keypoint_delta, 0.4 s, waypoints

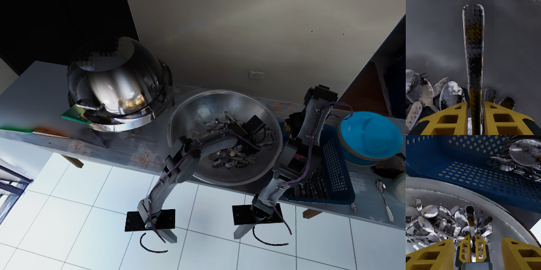R 353 734 473, -10 99 9, 16 11 -98, 36. L 231 849 474, 51 84 19, 20 11 -97, 9. Camera 961, -2 84 54, 100 2 0

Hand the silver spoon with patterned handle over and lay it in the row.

R491491491497499505498501496 L509474492521482513525483496
